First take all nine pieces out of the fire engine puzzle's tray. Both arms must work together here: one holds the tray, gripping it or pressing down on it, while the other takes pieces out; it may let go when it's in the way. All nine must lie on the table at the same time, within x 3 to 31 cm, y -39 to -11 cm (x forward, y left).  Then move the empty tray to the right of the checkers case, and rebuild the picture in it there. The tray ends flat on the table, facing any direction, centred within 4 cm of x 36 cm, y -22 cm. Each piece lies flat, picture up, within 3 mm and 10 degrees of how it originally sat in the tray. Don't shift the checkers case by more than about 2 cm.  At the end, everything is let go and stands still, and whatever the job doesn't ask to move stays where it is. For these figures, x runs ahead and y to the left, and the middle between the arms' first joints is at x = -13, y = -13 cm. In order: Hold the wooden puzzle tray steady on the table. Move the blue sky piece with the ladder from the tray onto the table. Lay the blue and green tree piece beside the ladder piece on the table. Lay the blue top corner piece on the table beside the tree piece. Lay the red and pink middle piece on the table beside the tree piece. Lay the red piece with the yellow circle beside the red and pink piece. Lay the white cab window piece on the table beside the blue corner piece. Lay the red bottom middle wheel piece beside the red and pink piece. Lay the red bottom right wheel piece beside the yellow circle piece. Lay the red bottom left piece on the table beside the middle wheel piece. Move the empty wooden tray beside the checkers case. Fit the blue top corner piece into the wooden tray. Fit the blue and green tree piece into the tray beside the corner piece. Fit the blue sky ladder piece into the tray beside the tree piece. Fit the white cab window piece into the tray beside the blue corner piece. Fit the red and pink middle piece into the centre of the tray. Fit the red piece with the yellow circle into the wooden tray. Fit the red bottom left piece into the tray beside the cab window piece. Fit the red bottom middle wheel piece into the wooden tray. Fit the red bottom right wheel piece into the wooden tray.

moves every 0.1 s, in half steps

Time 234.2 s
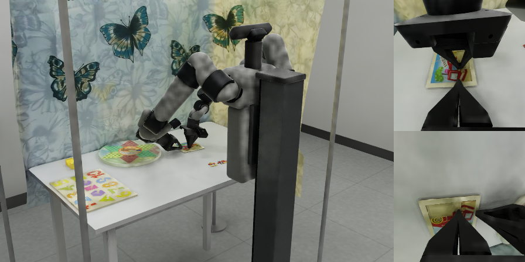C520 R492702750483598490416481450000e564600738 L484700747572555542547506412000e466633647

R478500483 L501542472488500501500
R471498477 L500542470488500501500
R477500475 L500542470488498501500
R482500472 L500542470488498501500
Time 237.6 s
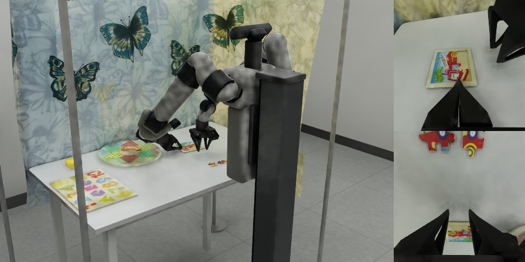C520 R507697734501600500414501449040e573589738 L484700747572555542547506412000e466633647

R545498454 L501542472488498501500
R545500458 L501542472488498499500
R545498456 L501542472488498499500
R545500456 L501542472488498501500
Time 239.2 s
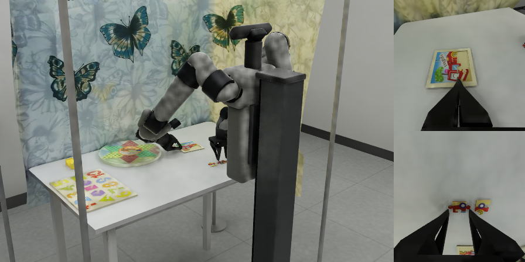C520 R529699713501600500413501451040e586584736 L484700747572555542547506412000e466633647

R503504492 L501542472488498501500
R501504494 L501542472488498501500
L501542472488498501500
L501542472488498501500
L501542472488498499500
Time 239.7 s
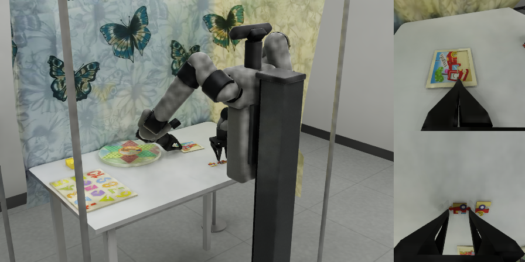C520 R529699712501600501413501451040e586584736 L484700747572555542547506412000e466633647

L501542472488498501500
L501542472488498501500
L501542472488498501500
L501542472488498501500
L501542472488498501500
R496500502500502500500 L501542472488498501500
R495500507502504498500 L501542472488498501500
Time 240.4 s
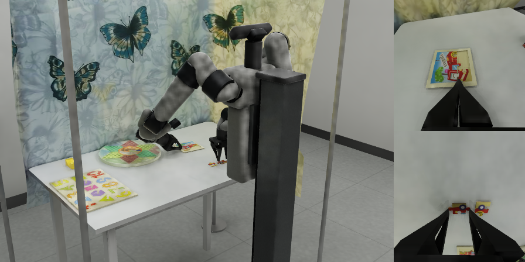C520 R529700712500600500413500451040e586585736 L484700747572555542547506412000e466633647

R497508506 L501542472488498501500
R497514504 L501542472488498501500
R496516502 L501542472488498501500
R497514504 L501542472488498501500
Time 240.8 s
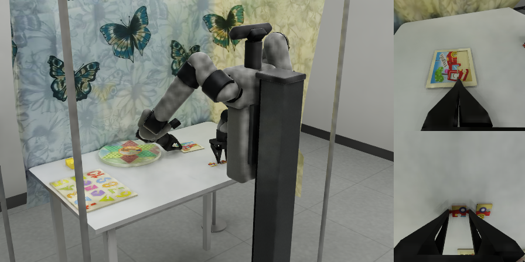C520 R529702712501600500412501452040e585586737 L484700747572555542547506412000e466633647

R497508504 L503542471488498499500
R497504504 L501542472488498501500
R497502504500500500481 L501542472488498501500
R497502504500500500481 L501542472488498499500
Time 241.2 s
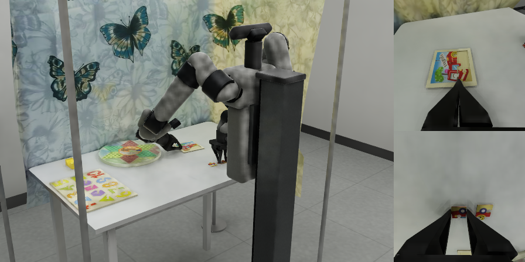C520 R529702712501600500412501452030e585587737 L484700747572555542547506412000e466633647

R497502504502500498491 L501542472488498501500
R497502506502500500495 L501542472488498501500
R497502504500498500495 L501542472488498501500
R497502504500500500495 L501542472488498501500
R497488506502500500505 L501542472488498501500
R497474504 L501542472488498501500
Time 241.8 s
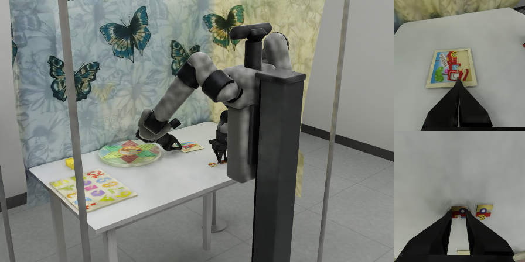C520 R529702712501600500412501452027e585587737 L484700747572555542547506412000e466633647

R498478502 L501542472488498501500
R499488504 L501542472488498501500
R502496502 L501542472488498499500
L501542472488498501500
L501542472488498501500
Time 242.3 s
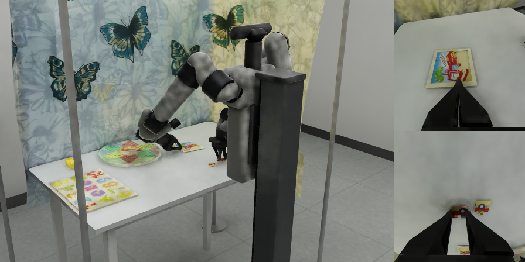C520 R529700712500600501412501452027e586585737 L484700747572555542547506412000e466633647

L501542472488498501500
L501542472488498501500
L501542472488498501500
L501542472488498501500
L501542472488498501500
R486496514 L501542472488498501500
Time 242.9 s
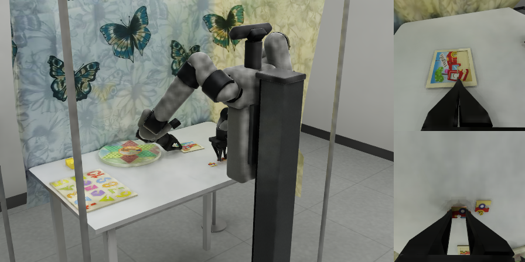C520 R528699712501600500412501452027e585585737 L484700747572555542547506412000e466633647

R473492529 L501542472488498501500
R458496552 L501542472488498501500
R454502556500498500500 L501542472488498501500
R450504554 L501542472488498501500
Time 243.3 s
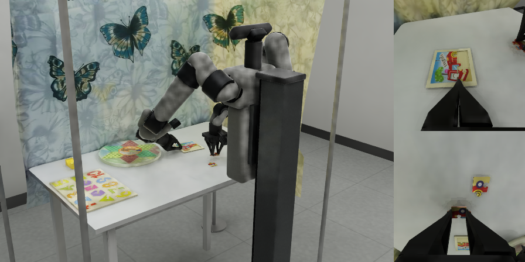C520 R520697723500600501413501452027e582585737 L484700747572555542547506412000e466633647

R452506550 L501542472488498501500
R453508546 L501542472488498501500
R451506546498498500500 L501542472488498501500
R469506528 L501542472488498501500
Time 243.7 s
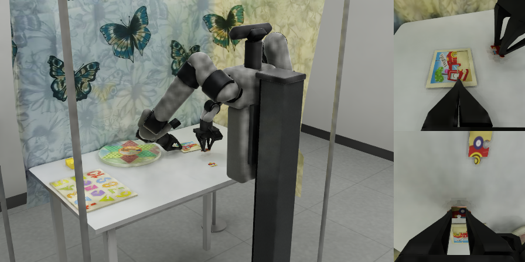C520 R511697734500600501413500451027e576588738 L484700747572555542547506412000e466633647

R471508528 L501542472488498501500
R464510535498496500500 L501542472488498501500
R454508548 L501542472488498501500
R467506530 L501542472488498501500
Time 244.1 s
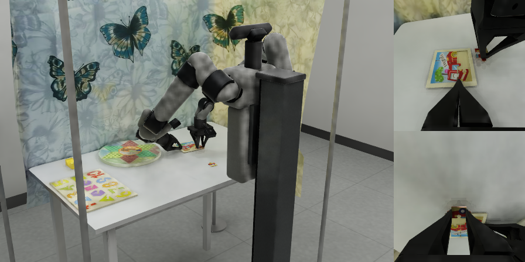C520 R505697741500600500413500451027e572590738 L484700747572555542547506412000e466633647

R474510517 L501542472488498501500
R478512517 L501542472488498501500
R478510521 L501542472488498501500
R482508516 L501542472488498501500
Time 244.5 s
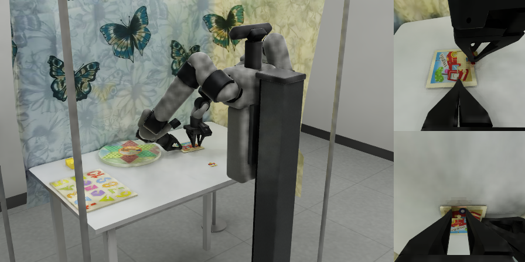C520 R500698746499600500413499451027e568593738 L484700747572555542547506412000e466633647

R485508510 L501542472488498501500
R487508508 L501542472488498501500
R487506508 L501542472488498499500
R492506503 L501542472488498501500
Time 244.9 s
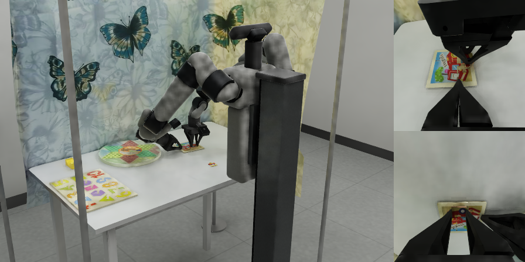C520 R498698748499600499413499451027e566594738 L484700747572555542547506412000e466633647

R494510503 L501542472488498501500
R493512505 L501542472488498501500
R491514507 L501542472488498501500
R492510503 L501542472488498501500
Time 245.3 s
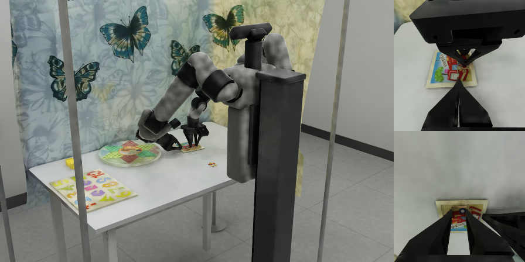C520 R497699749500600500413500451027e564595738 L484700747572555542547506412000e466633647

R496508499 L501542472488498501500
R498506496 L501542472488498501500
R498506498 L501542472488498501500
R498504500 L501542472488498501500
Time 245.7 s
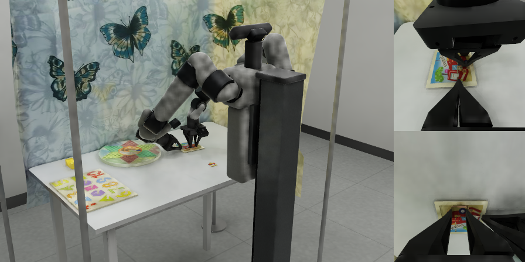C520 R497700749500600500413500450027e564596737 L484700747572555542547506412000e466633647

L501542472488498501500
L501542472488498501500
L501542472488498501500
L501542472488498501500
L501542472488498501500
L501542472488498501500
R500502500500498500500 L501542472488498501500
R498504498 L501542472488498501500
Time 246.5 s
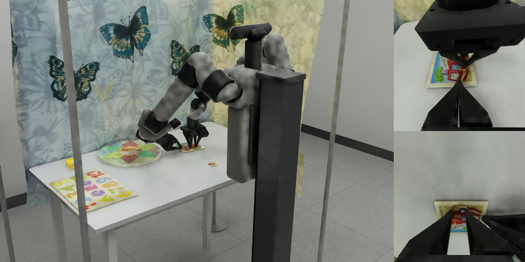C520 R497700749500600500414500450027e563596737 L484700747572555542547506412000e466633647

R498506498 L501542472488498499500
R498506498 L501542472488498501500
R500504500500500500514 L501542472488498501500
R500502500500500500508 L501542472488498499500
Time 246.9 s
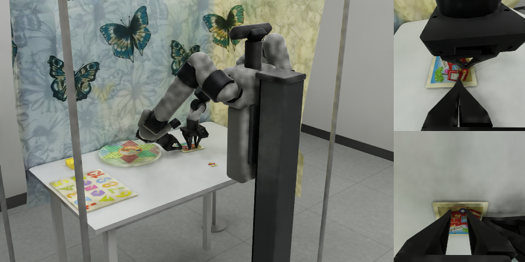C520 R496701749500600500414500449034e563597737 L484700747572555542547506412000e466633647

L501542472488498501500
L501542472488498501500
L501542472488498501500
L501542472488498501500
R500494500 L501542472488498501500
R500488500 L501542472488498501500
R500490500500500500464 L501542472488498501500
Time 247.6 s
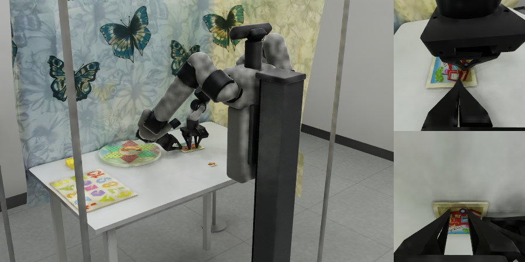C520 R496701749500600500414500449031e563597737 L484700747572555542547506412000e466633647

R502494500500500500465 L501542472488498501500
R502494500500500500474 L501542472488498501500
R502494502500500500474 L501542472488498501500
R504496503500500500474 L501542472488498501500
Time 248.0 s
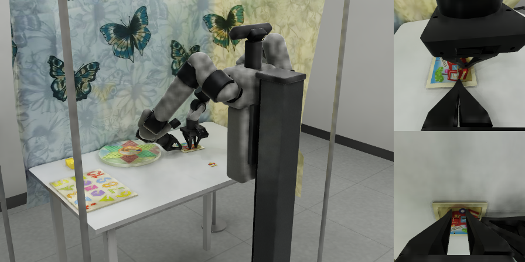C520 R496701749500600500414500449027e563597737 L484700747572555542547506412000e466633647

R504498503 L501542472488498501500
R502504504 L501542472488498501500
R500510502 L501542472488498501500
R498512498 L501542472488498501500
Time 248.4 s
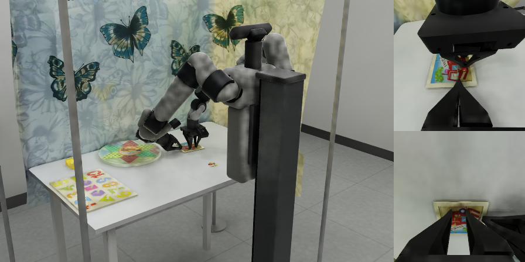C520 R497701749500600500414500450027e563597737 L484700747572555542547506412000e466633647

R497510504 L501542472488498499500
R493506507 L501542472488498501500
R493506509 L501542472488498501500
R491506511 L501542472488498501500
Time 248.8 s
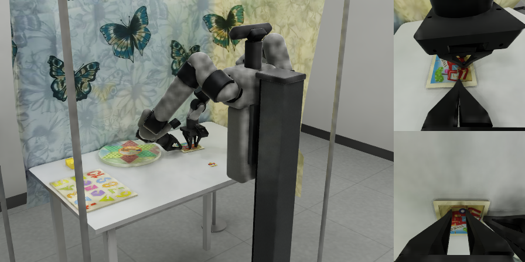C520 R496701750500600498414499448027e562598737 L484700747572555542547506412000e466633647

R487504508 L501542472488498501500
R482506504 L501542472488498499500
R478504501 L503542471488498499500
R475504495 L502544469488500499500
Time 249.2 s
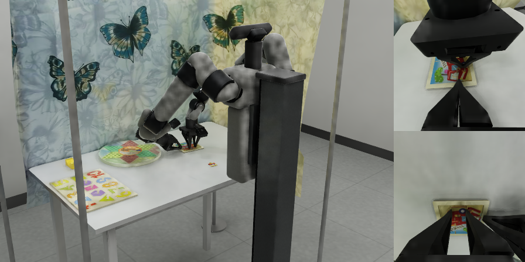C520 R496701750501600499415500448027e561598737 L484700747572555542547506412000e466633647

R481504490 L505542471488500499500
R486506488 L504542469488500501500
R492506485 L504542469488500501500
R496504480 L504542469488500501500
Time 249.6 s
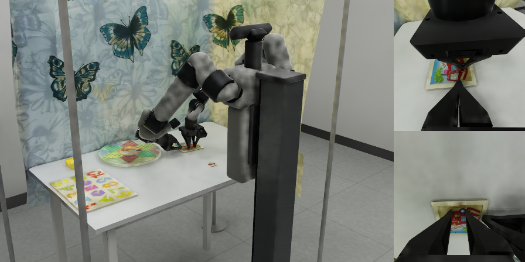C520 R495701750500600501414501449027e562598737 L484700747572555542547506412000e466633647

R496494482 L506542469488500501500
R502484486 L504542469488500501500
R507480491498500500515 L505542471488500499500
R510478499500500500515 L505542471488500499500
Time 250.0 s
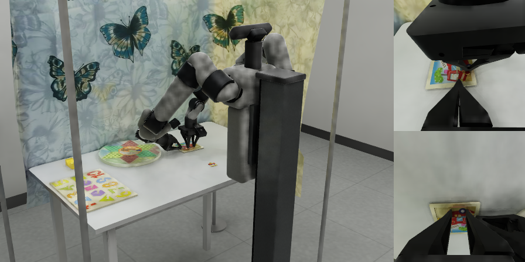C520 R494698747499600499414498448033e563596737 L484700747572555542547506412000e466633647

R513488508502502500513 L505542471488500501500
R513500506 L505542471488500501500
R508504499 L505542471488500501500
R504504498 L505542471488500501500
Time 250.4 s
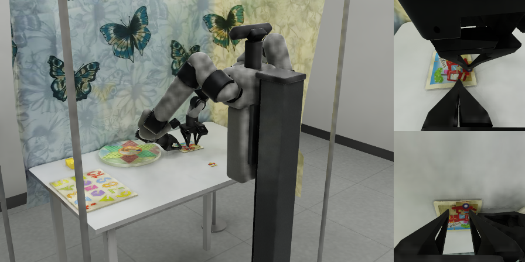C520 R495697748499600500414499449040e564595737 L484700747572555542547506412000e466633647

R504502500 L505542471488500501500
R504502501 L505542471488500501500
R504502501 L505542471488500501500
L505542471488500501500
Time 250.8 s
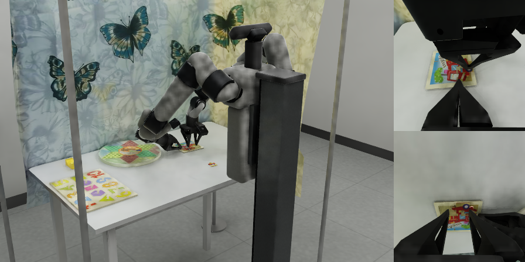C520 R496697748499600500414499449040e564595737 L484700747572555542547506412000e466633647

L505542471488500501500
L504542469488500501500
L505542471488500501500
R498506498500500500460 L505542471488500501500
R493510495500500500460 L505542471488500501500
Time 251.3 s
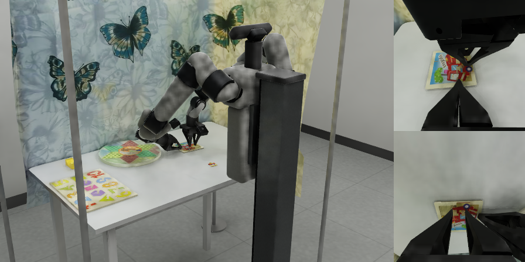C520 R496697748499600500414499449015e564595737 L484700747572555542547506412000e466633647

R489514491500498498475 L505542471488500501500
R485516490500498500495 L504542469488500501500
R489516489500496500500 L505542471488500501500
R493514493500492500500 L505542471488500501500
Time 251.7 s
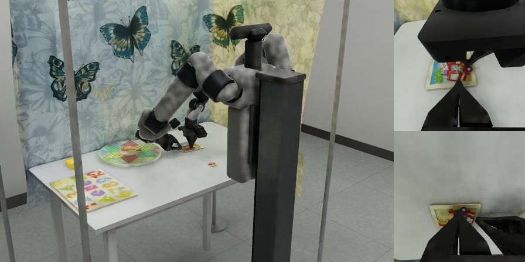C520 R494700747500600500414500449000e562596737 L484700747572555542547506412000e466633647

R496514500500494500500 L505542471488500501500
R495516495 L505542471488500501500
R502512498 L505542471488500501500
R510510503 L505542471488500501500
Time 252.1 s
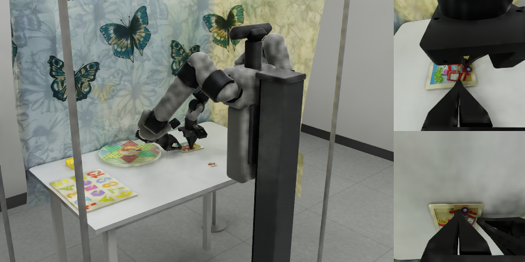C520 R494701747499600500415499447000e562597737 L484700747572555542547506412000e466633647

R517510506 L505542471488500501500
R521510509 L505542471488498501500
R518510514 L505542471488498501500
R512510515 L505542471488500501500
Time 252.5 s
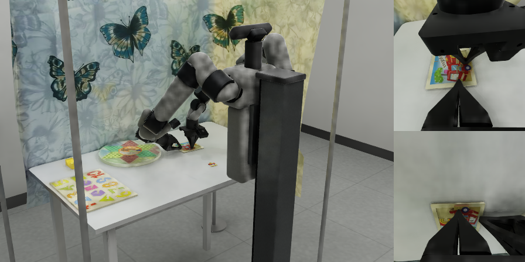C520 R495701749498600499415497447000e563597737 L484700747572555542547506412000e466633647

R506508515 L505542471488500499500
R502508514 L505542471488500499500
R496508502 L505542471488500499500
R489504491 L504542469488500501500
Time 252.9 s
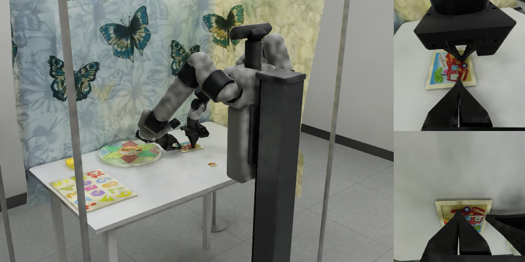C520 R496701752499600500415499448000e562597737 L484700747572555542547506412000e466633647

R487504490 L504542469488500501500
R486502486 L505542471488500501500
R492504481 L505542471488500501500
R498506480 L505542471488500501500
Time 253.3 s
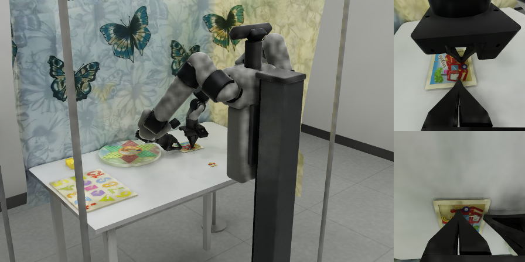C520 R495701751499600501415499447000e562597737 L484700747572555542547506412000e466633647

R502504482 L505542471488500501500
R508506481 L505542471488500501500
R508494485 L505542471488500501500
R508484487 L505542471488500501500
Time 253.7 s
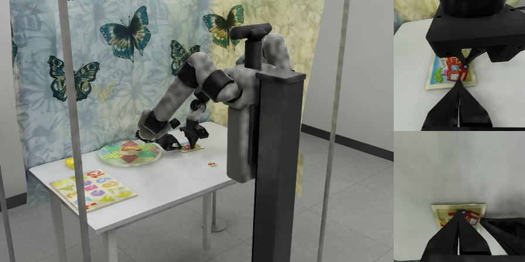C520 R496701748499600500415499447000e563597737 L484700747572555542547506412000e466633647

R502480498500498498540 L505542471488498501500
R495476509502498500540 L505542471488500501500
R495484507500500500532 L504542469488500499500
R498492502500500500511 L504542469488500499500
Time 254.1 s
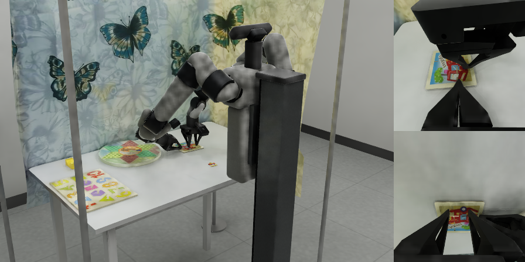C520 R496698748499600500415500447039e564595737 L484700747572555542547506412000e466633647

L505542471488500499500
L504542469488500499500
L504542469488500501500
L505542471488500501500
L505542471488500501500
L505542471488500501500
R508496481 L505542471488500501500
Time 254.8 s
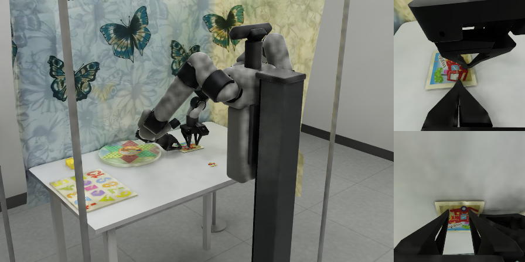C520 R496698748499600500416499447040e564594737 L484700747572555542547506412000e466633647

R518494464 L505542471488500501500
R530498448500502498500 L505542471488500501500
R540504445500506498500 L504542469488500501500
R539504443 L505542471488500501500
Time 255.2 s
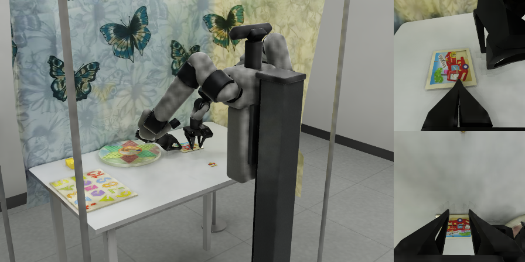C520 R501697736499600499415499447040e569591738 L484700747572555542547506412000e466633647

R538504445 L505542471488500501500
R537504443 L505542471488500501500
R535504443500504498500 L505542471488500501500
R537504443 L505542471488500501500
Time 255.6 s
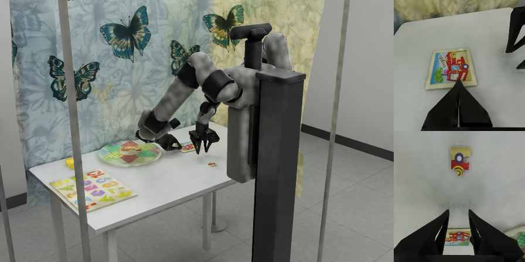C520 R508697724499600499415499448040e574589738 L484700747572555542547506412000e466633647

R537504443500506500500 L505542471488500501500
R537506443 L505542471488500501500
R532506452 L505542471488498501500
R524504463 L504542469488500501500
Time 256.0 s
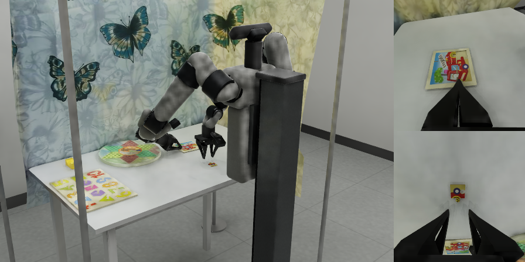C520 R514697712499600498413498450040e577588738 L484700747572555542547506412000e466633647

R521504473 L505542471488500499500
R518506480502502500500 L505542471488500499500
R516506484 L505542471488500499500
R512504484 L504542469488500501500
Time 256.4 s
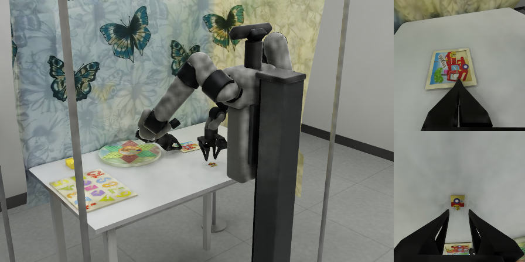C520 R516698707499600498413498451040e578588737 L484700747572555542547506412000e466633647

R511506491 L505542471488500501500
R509508495 L505542471488498501500
R509510493 L504542469488498501500
R511510489 L504542469488500501500
